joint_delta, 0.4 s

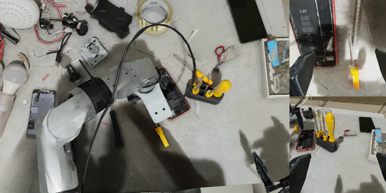R joints 17 -15 -71 -40 21 46 83, 163 -279 156, 89 37 -27, 38 -92 -2, 82. L joints -101 28 -101 25 -17 -11 -69, 301 -3 54, -5 -9 -99, -47 88 -5, 74. Camera 153 5 832, 18 0 -98, 1 -100 0

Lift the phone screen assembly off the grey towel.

L484582491417522468509499
